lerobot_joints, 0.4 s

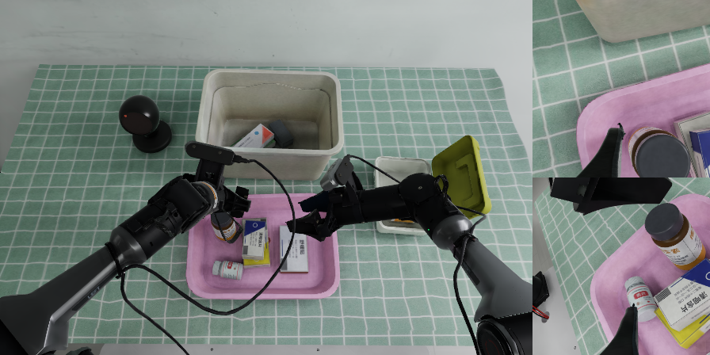R joints 10 90 -55 68 62 -73, 280 -65 182, 7 85 -53, 75 -39 -53, 70. L joints -40 88 -71 17 50 -32, 328 90 180, 48 -12 -87, -26 -96 -1, 74. Camera 5 -3 862, 46 0 -89, 0 -100 0
{"right_j1.pos": 10.0, "right_j2.pos": 90.3, "right_j3.pos": -54.7, "right_j4.pos": 67.5, "right_j5.pos": 62.3, "right_j6.pos": -72.9, "right_grip.pos": 70, "left_j1.pos": -40.0, "left_j2.pos": 87.7, "left_j3.pos": -70.6, "left_j4.pos": 17.1, "left_j5.pos": 49.6, "left_j6.pos": -32.4, "left_grip.pos": 74}

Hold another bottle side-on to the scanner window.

{"right_j1.pos": 10.0, "right_j2.pos": 90.3, "right_j3.pos": -54.7, "right_j4.pos": 67.5, "right_j5.pos": 62.3, "right_j6.pos": -72.9, "right_grip.pos": 71, "left_j1.pos": -43.0, "left_j2.pos": 84.3, "left_j3.pos": -64.0, "left_j4.pos": 20.9, "left_j5.pos": 48.0, "left_j6.pos": -39.6, "left_grip.pos": 74}
